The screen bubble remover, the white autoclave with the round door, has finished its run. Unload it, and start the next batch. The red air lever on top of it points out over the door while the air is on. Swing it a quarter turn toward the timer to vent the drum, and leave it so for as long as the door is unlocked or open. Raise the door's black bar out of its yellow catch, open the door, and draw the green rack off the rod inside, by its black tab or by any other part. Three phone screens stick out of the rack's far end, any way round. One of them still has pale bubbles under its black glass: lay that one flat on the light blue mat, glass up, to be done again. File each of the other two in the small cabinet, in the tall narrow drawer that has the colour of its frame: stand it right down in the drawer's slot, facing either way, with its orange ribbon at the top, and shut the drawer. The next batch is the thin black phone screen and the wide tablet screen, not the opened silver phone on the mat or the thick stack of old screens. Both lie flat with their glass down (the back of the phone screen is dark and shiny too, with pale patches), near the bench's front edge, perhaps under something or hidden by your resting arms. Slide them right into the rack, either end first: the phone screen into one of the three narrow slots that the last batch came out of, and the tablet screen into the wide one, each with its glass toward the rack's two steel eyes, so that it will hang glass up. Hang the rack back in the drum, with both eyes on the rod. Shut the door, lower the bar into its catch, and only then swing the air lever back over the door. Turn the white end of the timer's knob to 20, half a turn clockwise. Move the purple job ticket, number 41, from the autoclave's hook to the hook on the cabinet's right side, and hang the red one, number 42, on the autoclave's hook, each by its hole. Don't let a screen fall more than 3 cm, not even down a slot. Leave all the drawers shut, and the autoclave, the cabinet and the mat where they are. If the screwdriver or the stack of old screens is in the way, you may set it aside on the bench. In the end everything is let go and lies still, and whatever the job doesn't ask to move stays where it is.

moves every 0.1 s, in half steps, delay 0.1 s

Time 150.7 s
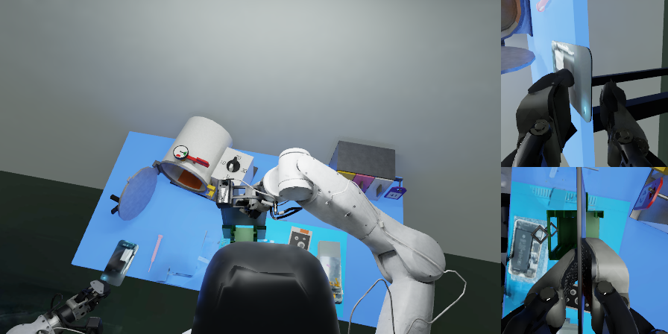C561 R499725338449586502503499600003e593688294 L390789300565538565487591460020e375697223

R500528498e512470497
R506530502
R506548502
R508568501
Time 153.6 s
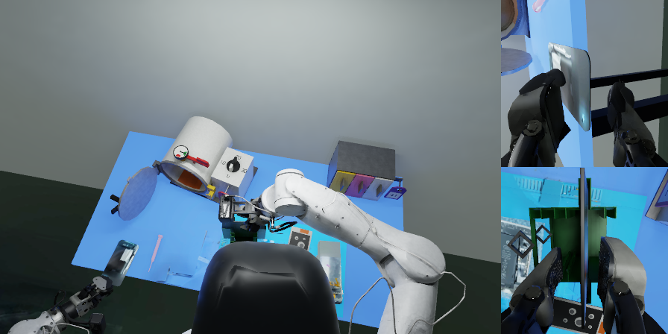C561 R499745337450586502504500600029e597692292 L392791303566539565486590460033e376700224

R576440502507528510500 L508500533
R602452499509538513500 L506486524
R620468497507542518500 L505472514
R620476495505542518500e596518391 L502462506
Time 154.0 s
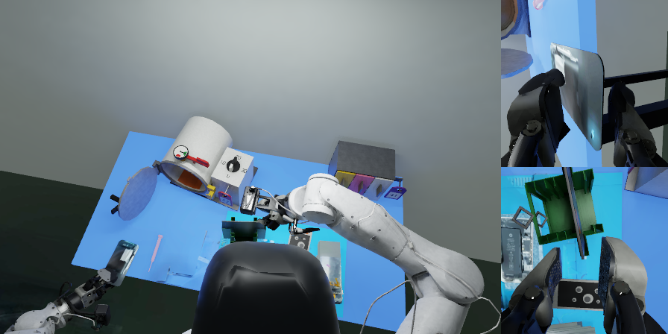C561 R515734337445581518526496597030e612690281 L394791309566538565487591460033e376702226

R622484495503544516500e582514384 L502458502
R620484493503542516500 L504456502
R610488490505538514500 L504460504
R600488491505536512500 L504464504
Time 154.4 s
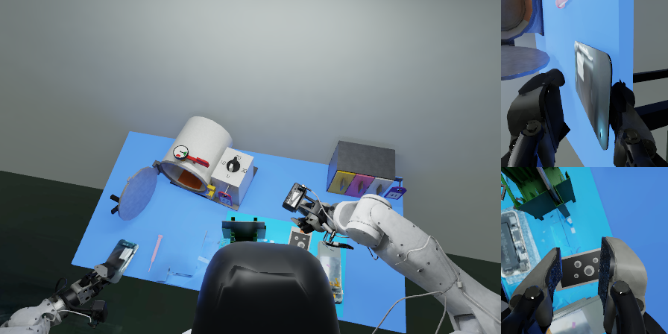C561 R539730337444574537554498584030e628691259 L394782310565538566487591460033e373693227

R574490491503528508500 L504480500
R556492496502520504500 L504494498
R526496496502510502500
R510498499
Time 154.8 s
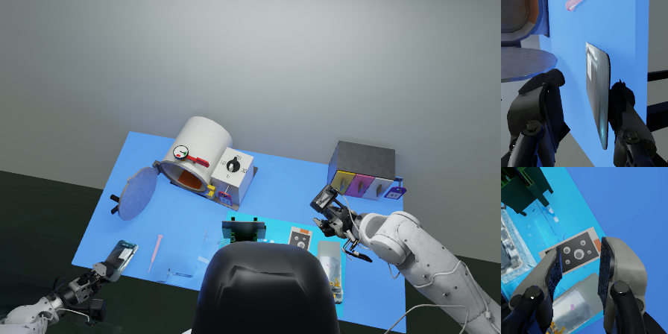C561 R553729336448570549568500573030e634687244 L394779310566538565486591460033e372688229

hold
hold
hold
L500500500500500500467
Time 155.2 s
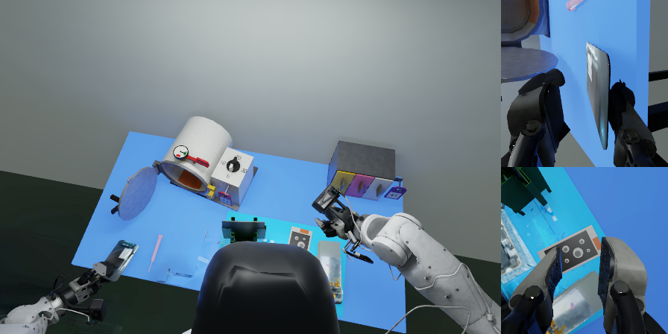C561 R553729335448570549569499573030e634687243 L394779310566538565486591460033e372688229

L500500500500500500467
L500500500500500500479
hold
hold
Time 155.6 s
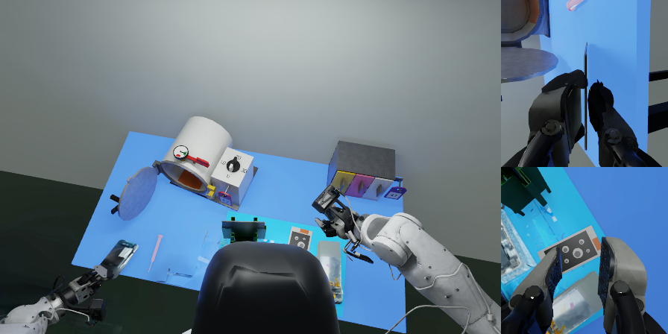C561 R553728335448570549569499573030e634687243 L394779310566538565486591460002e372687229

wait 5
L500486500
L502474500498500498499
L506470500
L506474496
